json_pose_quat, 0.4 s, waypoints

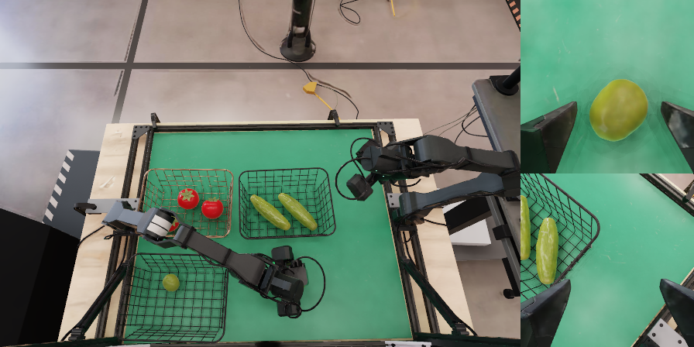R 69 -273 223, 35 30 -89, 66 -75 1, 79. L -194 -93 31, 7 -58 -81, -100 -8 -2, 75. Camera -309 12 1033, 43 0 -90, -2 -100 -1
{"right": {"position": [0.069, -0.273, 0.223], "rotation": [0.079, -0.908, -0.347, -0.223], "gripper": 0.079}, "left": {"position": [-0.194, -0.093, 0.031], "rotation": [0.199, 0.698, -0.648, 0.231], "gripper": 0.075}}

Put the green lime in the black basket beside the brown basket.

{"right": {"gripper": 0.080}, "left": {"position": [-0.193, -0.096, 0.029], "gripper": 0.022}}
